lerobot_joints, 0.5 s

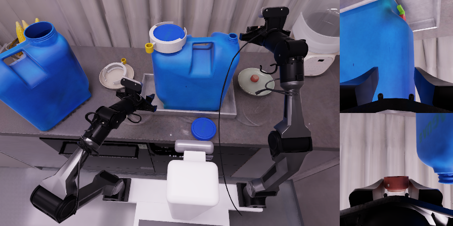R joints 6 99 -127 4 54 -2, 483 -238 412, 92 12 -36, -13 99 0, 42. L joints -24 60 -56 -2 32 2, 301 164 243, 79 -36 -50, 41 91 0, 53. Camera -155 43 857, 52 3 -85, 4 -100 -1
{"right_j1.pos": 5.8, "right_j2.pos": 99.2, "right_j3.pos": -127.2, "right_j4.pos": 3.9, "right_j5.pos": 54.1, "right_j6.pos": -2.3, "right_grip.pos": 49, "left_j1.pos": -23.6, "left_j2.pos": 60.2, "left_j3.pos": -56.2, "left_j4.pos": -2.1, "left_j5.pos": 31.6, "left_j6.pos": 2.0, "left_grip.pos": 62}

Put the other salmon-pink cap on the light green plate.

{"right_j1.pos": -4.7, "right_j2.pos": 102.1, "right_j3.pos": -106.8, "right_j4.pos": 6.5, "right_j5.pos": 38.8, "right_j6.pos": -6.0, "right_grip.pos": 0, "left_j1.pos": -23.6, "left_j2.pos": 60.2, "left_j3.pos": -56.2, "left_j4.pos": -2.1, "left_j5.pos": 31.6, "left_j6.pos": 2.0, "left_grip.pos": 62}
